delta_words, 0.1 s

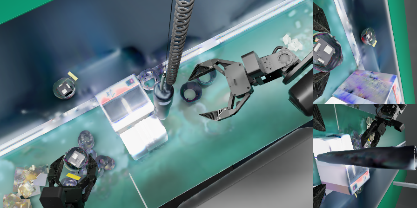R 85 750 190, -86 44 -24, -27 1 96, 95. L -235 875 53, -1 52 85, 100 0 2, 71. Camera 948, 0 97 23, 100 0 0

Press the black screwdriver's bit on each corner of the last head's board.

R left 2 up 3 near 2 tipaway 0 close 1 L left 29 up 5 away 27 tipaway 1 ccw 4 close 24
